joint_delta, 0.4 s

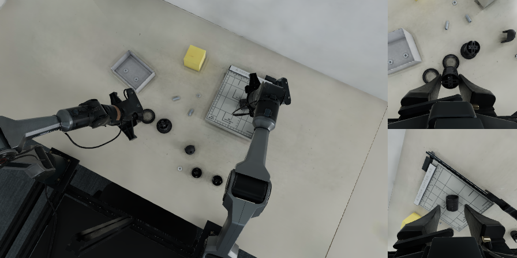R joints 9 124 -105 7 65 61, 472 -206 107, 16 10 -98, -80 -57 -19, 50. L joints -33 90 -39 -2 23 9, 262 133 70, 29 -19 -94, -63 -78 -4, 36. Camera 130 -156 1101, 17 8 -98, 43 -90 0

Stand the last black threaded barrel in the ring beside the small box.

R500500500500500500501 L492546459508483486487
